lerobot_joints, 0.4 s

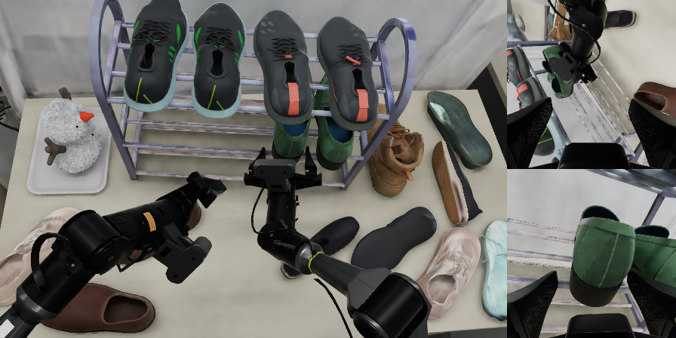R joints 37 99 -51 71 -54 -61, 431 -158 225, 96 -19 -20, -14 -96 25, 91. L joints -43 78 -84 -7 56 106, 252 26 372, 46 -57 -68, -36 58 -73, 100. Camera -3 6 1046, 43 -10 -90, -5 -99 9
{"right_j1.pos": 37.5, "right_j2.pos": 99.4, "right_j3.pos": -51.3, "right_j4.pos": 70.8, "right_j5.pos": -54.1, "right_j6.pos": -61.2, "right_grip.pos": 91, "left_j1.pos": -42.6, "left_j2.pos": 78.2, "left_j3.pos": -83.5, "left_j4.pos": -7.4, "left_j5.pos": 55.5, "left_j6.pos": 105.7, "left_grip.pos": 100}

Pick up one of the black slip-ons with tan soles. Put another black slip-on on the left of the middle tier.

{"right_j1.pos": 42.1, "right_j2.pos": 95.0, "right_j3.pos": -48.7, "right_j4.pos": 75.7, "right_j5.pos": -57.9, "right_j6.pos": -64.0, "right_grip.pos": 92, "left_j1.pos": -42.6, "left_j2.pos": 78.2, "left_j3.pos": -83.5, "left_j4.pos": -7.4, "left_j5.pos": 55.5, "left_j6.pos": 105.7, "left_grip.pos": 100}
